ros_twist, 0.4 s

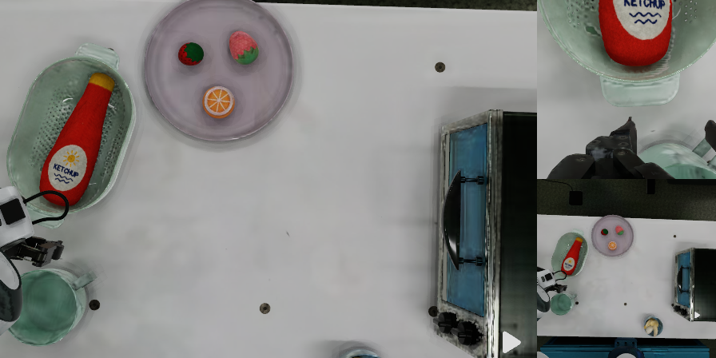R 445 365 134, -3 -7 -100, -32 -94 7, 55. Camera 503 21 1061, 4 -2 -100, 2 -100 2

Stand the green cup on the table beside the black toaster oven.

twist: {linear: {x: -0.118, y: 0.083, z: 0.001}, angular: {x: -0.01, y: 0.03, z: 0.02}}
gripper: {position: 0.055}
